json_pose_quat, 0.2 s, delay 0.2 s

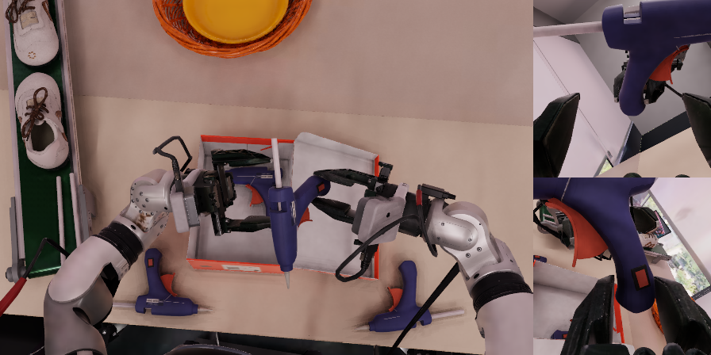R 311 -64 293, 21 96 -18, 83 -8 55, 27. L 297 -2 291, 2 -90 43, -79 -28 -55, 72. Camera 78 -32 1002, 32 5 -95, 14 -99 0
{"right": {"position": [0.311, -0.064, 0.293], "rotation": [0.236, -0.430, -0.636, -0.595], "gripper": 0.027}, "left": {"position": [0.297, -0.002, 0.291], "rotation": [0.365, 0.241, -0.479, 0.761], "gripper": 0.072}}

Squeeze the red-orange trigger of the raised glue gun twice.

{"right": {"position": [0.313, -0.076, 0.299], "rotation": [0.283, -0.443, -0.614, -0.589], "gripper": 0.000}, "left": {"position": [0.294, -0.018, 0.296], "rotation": [0.354, 0.198, -0.473, 0.782]}}
